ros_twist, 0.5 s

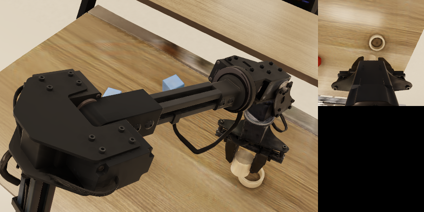R 354 -85 80, -7 -2 -100, 16 -99 0, 28. Camera 33 -175 585, 49 39 -78, 62 -79 0

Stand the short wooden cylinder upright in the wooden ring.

twist: {linear: {x: 0.028, y: -0.012, z: -0.037}, angular: {x: -0.01, y: 0.02, z: -0.04}}
gripper: {position: 0.015}
